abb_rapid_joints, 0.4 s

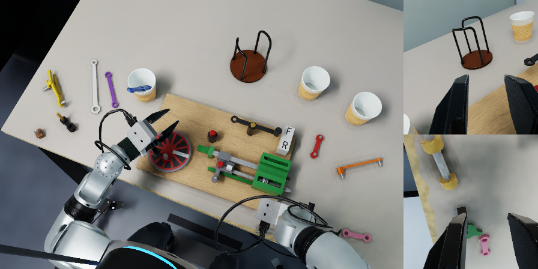R joints -121 -67 139 -34 47 51 17, 245 -217 65, 22 -22 -95, 97 11 20, 31. L joints 1 28 4 -36 -12 23 -18, 314 147 159, 92 -38 -9, -39 -88 -25, 29. Camera 61 -52 944, 30 14 -94, 43 -90 0
T_ROB_R: MoveAbsJ [-121.1,-67.5,139.1,-33.7,46.8,51.2,17.1], vmax, fine, tool0;
T_ROB_R: g_MoveTo 30.5;
T_ROB_L: MoveAbsJ [0.5,27.9,4.5,-35.5,-12.3,23.4,-18.3], vmax, fine, tool0;
T_ROB_L: g_MoveTo 28.5;

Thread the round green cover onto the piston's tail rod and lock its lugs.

T_ROB_R: MoveAbsJ [-117.5,-67.3,143.3,-24.1,30.7,43.7,36.8], vmax, fine, tool0;
T_ROB_R: g_MoveTo 30.7;
T_ROB_L: g_MoveTo 30.0;
